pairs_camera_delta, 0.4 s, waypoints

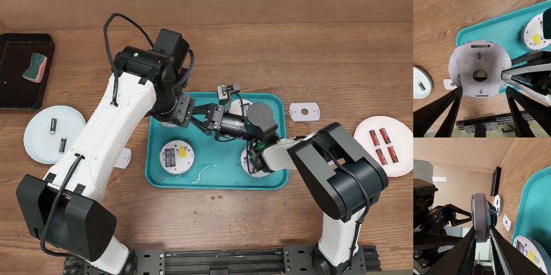R -46 -59 716, -97 -23 10, 5 22 97, 23. L -89 -55 685, 1 21 98, 96 26 -7, 71. Camera 809, -1 -33 -94

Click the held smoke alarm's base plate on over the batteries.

R: position x=+0 y=+3 z=+4 rotation rx=+3.5 ry=+1.3 rz=-0.3 grip=-23 | L: position x=-5 y=-17 z=-33 rotation rx=-1.0 ry=-3.6 rz=-25.6
